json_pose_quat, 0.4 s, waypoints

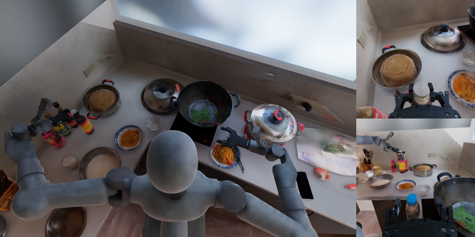R 294 -216 294, 30 95 0, 95 -30 0, 70. L 382 588 271, 79 -45 -43, -50 -87 0, 30. Camera -130 -17 1145, 51 3 -86, 7 -100 1
{"right": {"position": [0.294, -0.216, 0.294], "rotation": [0.416, -0.571, -0.418, -0.570], "gripper": 0.070}, "left": {"position": [0.382, 0.588, 0.271], "rotation": [0.136, 0.817, -0.217, 0.517], "gripper": 0.030}}

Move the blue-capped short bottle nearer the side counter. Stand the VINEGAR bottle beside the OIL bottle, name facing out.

{"right": {"position": [0.294, -0.216, 0.293], "rotation": [0.417, -0.572, -0.418, -0.570]}, "left": {"position": [0.441, 0.608, 0.401], "rotation": [0.044, 0.840, -0.074, 0.536], "gripper": 0.000}}
